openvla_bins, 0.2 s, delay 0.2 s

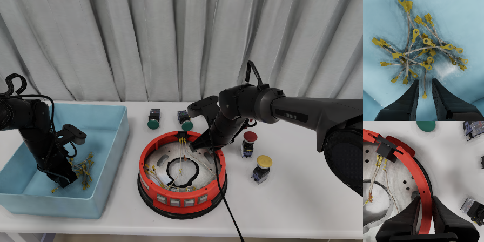R 86 68 665, -11 50 86, 88 -35 32, 18. L -307 151 635, 0 76 65, 80 39 -45, 19. Camera 552, -1 -75 -66

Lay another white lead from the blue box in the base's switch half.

128 128 128 128 128 128 32 128 128 128 128 128 128 43
